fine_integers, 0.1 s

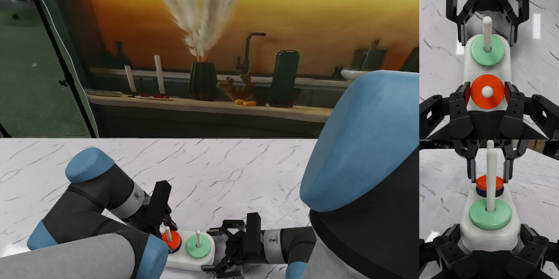R 374 -1 27, 13 90 -42, 99 -14 1, 83. L 386 93 72, -6 -43 -90, -99 13 1, 48. Camera 79 -9 727, 70 0 -71, 0 -100 0
37379,-132,2739,-16458,-14398,-10550,8285,38622,9316,7231,18267,-20785,4138,4777

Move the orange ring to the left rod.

37360,-118,2741,-16454,-14387,-10525,4350,38631,9311,8107,18274,-20833,4206,756
